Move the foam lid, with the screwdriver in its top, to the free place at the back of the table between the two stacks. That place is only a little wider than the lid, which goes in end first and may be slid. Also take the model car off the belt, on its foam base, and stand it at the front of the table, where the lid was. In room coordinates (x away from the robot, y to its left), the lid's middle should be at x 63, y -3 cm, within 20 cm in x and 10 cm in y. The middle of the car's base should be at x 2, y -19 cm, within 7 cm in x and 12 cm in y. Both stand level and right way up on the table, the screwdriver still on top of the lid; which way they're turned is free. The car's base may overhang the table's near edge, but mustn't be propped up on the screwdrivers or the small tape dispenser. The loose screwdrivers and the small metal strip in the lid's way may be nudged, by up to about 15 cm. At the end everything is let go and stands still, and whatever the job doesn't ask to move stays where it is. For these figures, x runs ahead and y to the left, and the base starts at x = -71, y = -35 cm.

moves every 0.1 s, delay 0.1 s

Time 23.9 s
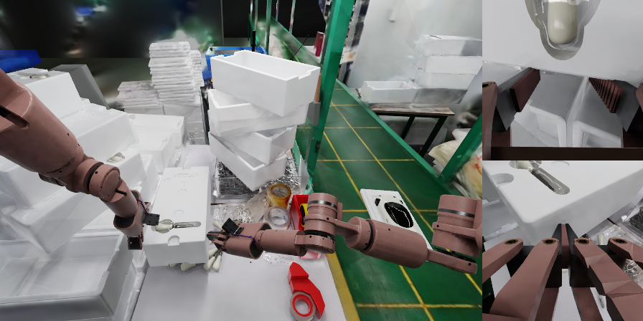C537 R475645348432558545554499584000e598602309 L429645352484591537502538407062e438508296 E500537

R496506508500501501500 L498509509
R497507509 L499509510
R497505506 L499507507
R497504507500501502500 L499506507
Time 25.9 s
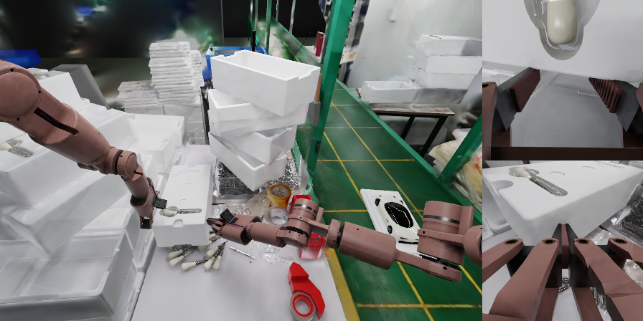C537 R471658371433551554562500578000e590603306 L425658376486593533498534406062e430525314 E500537

R497501511501502501500 L500503512
R497501512 L500503513498500500500
R496501511501501502500 L500504512
R497501512501502502500 L501504513499500499500
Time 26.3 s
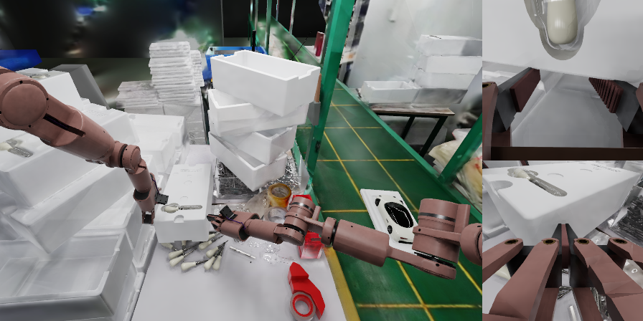C537 R471659376434550556564500577000e587602307 L424659381486594531498531405061e429529316 E500537

R497502512501502501500 L501504513498500499500
R496500512 L500503513
R497500508501501501500 L500503509499500500500
R497500509 L501503509
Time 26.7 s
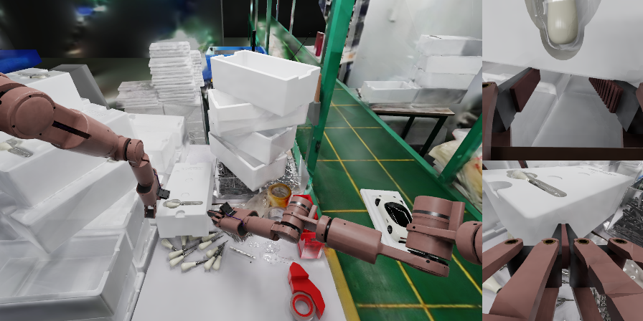C537 R470660382435548558566499575000e583600307 L424661387486595529498529404061e427534319 E500537

R497502510500501502500 L501503512
R497501512501501502500 L501504513
R497501512501501501500 L501504513
R497501512501501501500 L500504512499500500500
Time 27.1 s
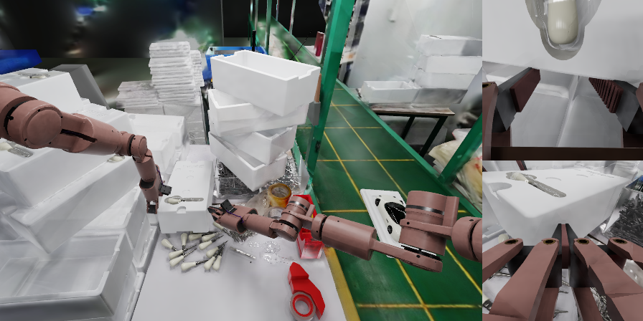C537 R470661387435546560568500573000e578597308 L424662392486595529498529404061e426539320 E500537

R497501512501501501500 L500504512
R497501512502501500500 L501504513
R495498508 L501503510
R494499507501500500500 L500504509
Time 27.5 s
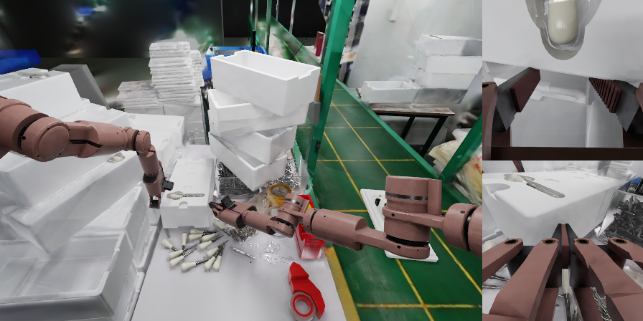C537 R470661393436544563570500572000e570589309 L424662398486595528498528404061e425546322 E500537

R497504511 L501505513
R497504512501501502500 L502505514
R497504513 L501506513501500499500
R498504512 L501506513
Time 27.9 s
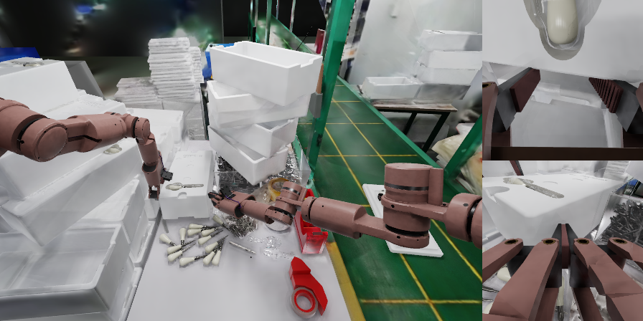C538 R471652400437543564571500570000e570582314 L424654405485595528498528404061e424545325 E500537

R496503512501500500500 L502505513
R497504513502500500500 L501506514501501500500
R496504508e499512505 L501506511
R497508503 L502509504503500500500
